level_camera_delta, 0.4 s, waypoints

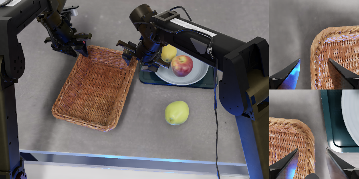R 5 652 514, -29 93 20, 90 34 -27, 42. L -182 654 563, 35 94 -1, 90 -34 -26, 43. Camera 720, 0 84 54, 100 0 0

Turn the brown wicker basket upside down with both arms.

R495517503500500500501 L506515502501500500499
